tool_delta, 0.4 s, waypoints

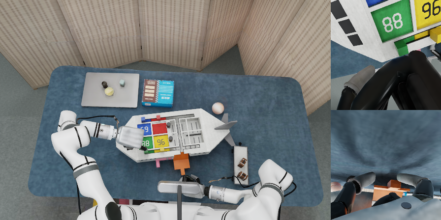R 120 1318 218, -11 71 70, -97 9 -24, 36, tips 2 96 125, -7 128 147, -14 80 85, -30 80 74, -46 82 67. L -114 1138 313, 13 95 -29, 97 -18 -17, 34, tips 9 94 125, 27 125 145, 22 86 74, 40 82 70, 57 84 61. Camera 1337, 1 92 40, 100 -1 0

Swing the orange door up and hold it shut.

R497501507500500500504t500501499i500500500 L497502503501504503506t500501499i500500500r500500500l500500500
